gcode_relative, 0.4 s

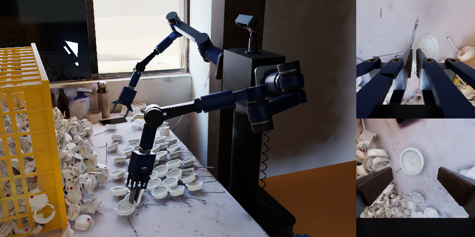R 548 -516 83, 50 21 -84, -86 10 -50, 74. L 685 455 103, 28 7 -96, 90 33 28, 7. Camera 933 1618 845, -32 -88 -34, -94 34 0

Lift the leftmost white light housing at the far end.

T1 G91 G1 X0.0 Y0.0 Z0.0 A0.0 B0.0 C0.0 S75.4
T2 G91 G1 X-0.5 Y-7.2 Z3.0 A0.0 B0.0 C-1.5 S1.5
